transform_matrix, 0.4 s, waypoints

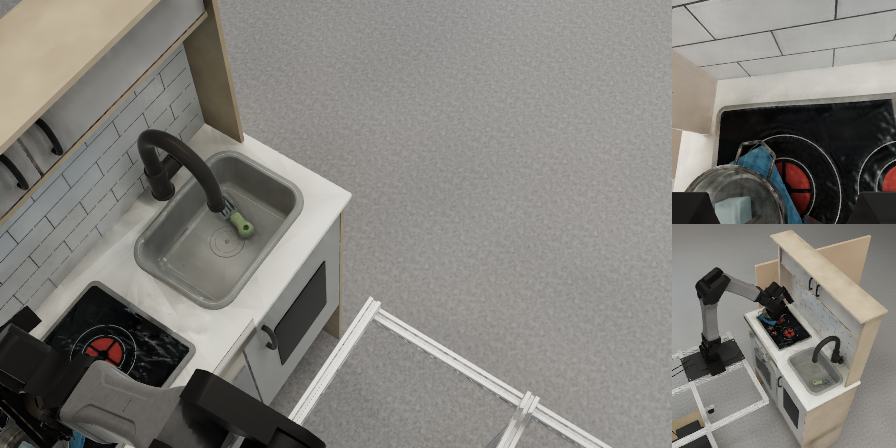R 381 76 41, 56 19 -80, -1 -97 -24, 33. Camera -36 49 985, 26 -39 -88, -84 -55 0
matrix: 0.825 -0.005 0.565 0.381 -0.138 -0.971 0.193 0.076 0.547 -0.237 -0.802 0.041; gripper: 0.033

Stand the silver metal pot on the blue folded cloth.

matrix: 0.804 0.004 0.594 0.386 -0.139 -0.971 0.194 0.075 0.578 -0.238 -0.780 0.069; gripper: 0.034
